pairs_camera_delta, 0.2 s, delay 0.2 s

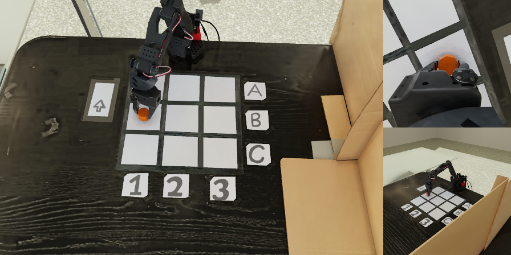R -125 -37 929, -9 66 74, -90 -37 22, 29. Camera 795, 3 -53 -85

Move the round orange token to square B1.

position x=+5 y=+2 z=+0 rotation rx=+0.1 ry=-0.3 rz=-0.6 grip=+26
